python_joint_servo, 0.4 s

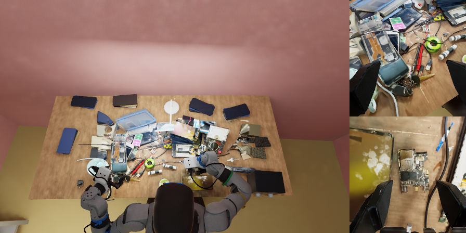R joints -44 -46 46 -19 -9 45 76, 229 -91 38, -6 30 -95, 98 17 -1, 56. L joints 22 43 70 -49 -13 75 -83, 166 270 169, 73 -34 -60, -39 -92 4, 82. Camera 11 16 1092, 43 1 -90, 4 -100 1
right.servo_j([-0.764, -0.798, 0.806, -0.328, -0.162, 0.787, 1.326])
right.gripper.move(0.056)
left.servo_j([0.377, 0.746, 1.213, -0.848, -0.228, 1.301, -1.451])
left.gripper.move(0.082)

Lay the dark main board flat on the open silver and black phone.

right.servo_j([-0.773, -0.766, 0.841, -0.268, -0.179, 0.704, 1.320])
right.gripper.move(0.055)
